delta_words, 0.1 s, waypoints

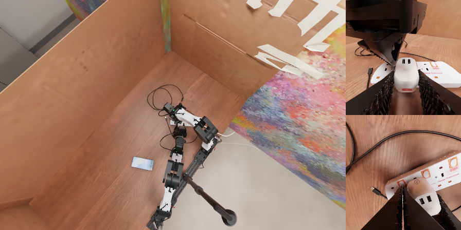R 37 1264 339, 5 99 11, 88 1 -47, 0. L 65 1269 293, 6 23 97, 100 2 -6, 44. Camera 1314, 1 96 28, 100 -1 0

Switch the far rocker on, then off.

R right 6 down 24 near 5 tipnear 3 tipright 3 L right 1 down 14 near 8 tipnear 3 cw 1 close 18
